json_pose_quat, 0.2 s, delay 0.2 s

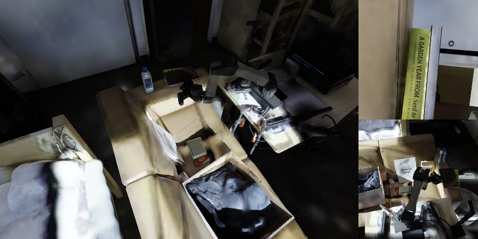R 320 -400 -66, 11 -98 -14, 4 -14 99, 46. Camera 853 442 877, -29 -51 -81, -87 49 0
{"arm": {"position": [0.320, -0.400, -0.066], "rotation": [0.654, 0.754, 0.052, 0.031], "gripper": 0.046}}

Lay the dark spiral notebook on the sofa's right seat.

{"arm": {"position": [0.322, -0.403, -0.050], "rotation": [0.662, 0.746, 0.049, 0.050]}}
